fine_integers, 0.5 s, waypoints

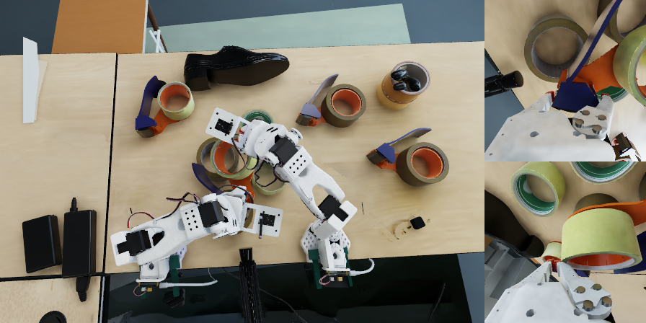R 201 0 159, 46 37 -81, -85 45 -27, 0. L 60 7 123, 7 -26 -96, 96 -24 13, 53. Camera 6 14 696, 26 -3 -96, -5 -100 2
20089,-33,15868,-13820,20999,853,0,6031,669,12337,22917,17592,-1456,5317

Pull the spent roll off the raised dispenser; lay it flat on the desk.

19890,435,17180,-13992,21177,874,1303,6129,681,12521,22863,17551,-1519,1276
